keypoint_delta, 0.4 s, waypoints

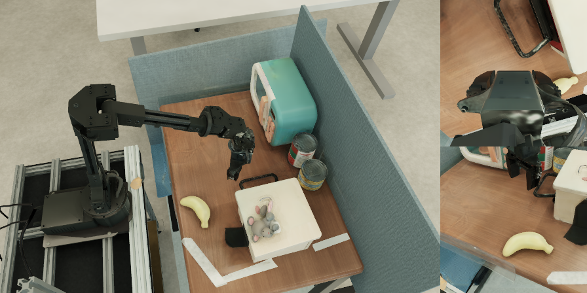R 37 714 414, -1 100 1, -23 1 -97, 55. Camera 801, 0 83 55, 100 0 0

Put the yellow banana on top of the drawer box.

R422519433540500484464500516
